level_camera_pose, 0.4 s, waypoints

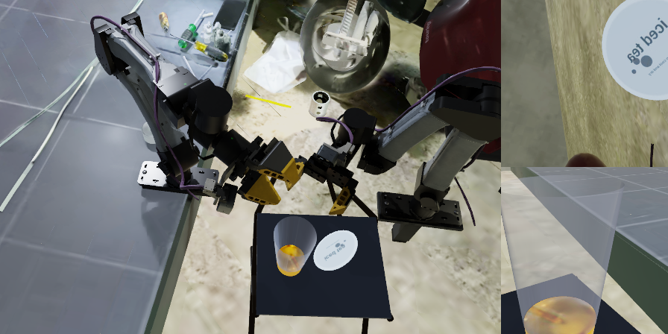R 167 792 444, -55 1 -83, -83 0 55, 92. L 84 638 373, 79 23 -57, -18 97 14, 93. Camera 1116, 4 84 55, 100 -5 0
R542698361445501417417500555092 L521659343579523443482597514093

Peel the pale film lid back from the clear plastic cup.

R543697360446501416416502554093
